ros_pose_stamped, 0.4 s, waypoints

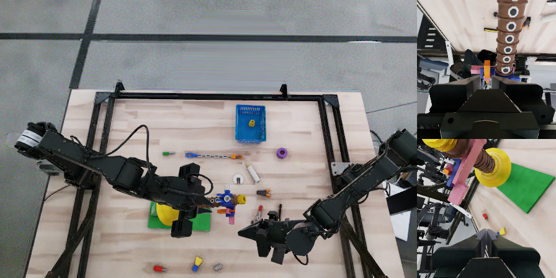R -188 -70 169, 0 92 -40, 47 -35 -81, 0. L -134 29 248, -11 -77 -63, 99 -9 -7, 15. Camera -296 25 1045, 42 0 -91, 1 -100 0
right_pose: {position: {x: -0.1875, y: -0.0699, z: 0.1687}, orientation: {x: -0.812, y: -0.205, z: -0.133, w: 0.530}}
right_gripper: {position: 0.0000}
left_pose: {position: {x: -0.1336, y: 0.0291, z: 0.2481}, orientation: {x: 0.655, y: 0.620, z: -0.339, w: 0.268}}
left_gripper: {position: 0.0146}

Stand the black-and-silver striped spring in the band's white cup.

right_pose: {position: {x: -0.2062, y: -0.0646, z: 0.1370}, orientation: {x: -0.844, y: -0.030, z: 0.044, w: 0.533}}
right_gripper: {position: 0.0230}
left_gripper: {position: 0.0143}
